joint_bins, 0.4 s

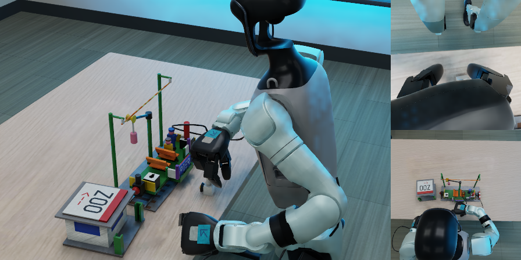R joints -20 -34 28 2 -54 -47 15, 151 -49 39, -30 10 -95, 5 100 8, 36, tips -12 59 127, -12 103 125, -47 42 56. L joints 38 17 8 -17 22 -21 -2, 104 143 50, 14 -81 -57, 99 9 11, 38, tips 12 57 127, 13 104 131, 46 40 54. Camera -291 1056 861, 37 -79 -50, -91 -42 0

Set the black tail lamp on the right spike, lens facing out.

210 94 85 115 177 142 107 115 128 128 128 128 128 128 128 128 128 62 156 98 149 168 111 109 16 126 139 126 125 118 125 128 128 128
